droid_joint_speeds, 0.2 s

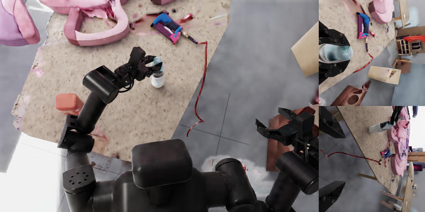R joints 26 -24 -74 -151 -5 72 88, 267 -452 321, 76 27 -59, 35 -94 2, 103. L joints -45 22 -30 -111 42 71 -7, 572 -28 261, 55 -64 -53, -76 -65 0, 37. Camera 46 -6 1209, 30 -2 -95, -7 -100 -1

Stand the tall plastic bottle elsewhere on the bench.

[0.00, 0.00, 0.00, 0.00, 0.00, 0.00, 0.00, 0.00, 0.06, 0.15, 0.08, 0.03, 0.02, -0.09, -0.12, 0.80]
